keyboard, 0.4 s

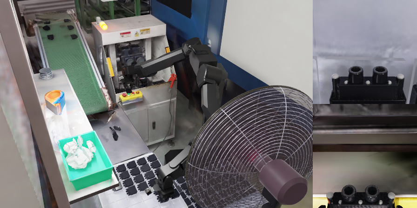R -245 1242 2052, 1 100 -4, 91 1 41, 47. L 36 1211 914, -4 100 1, -45 -2 89, 48. Camera 1235, 0 56 83, 100 0 0

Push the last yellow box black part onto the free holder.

R> a1 r11 s1 x11 L> d1 f1 s1 x11
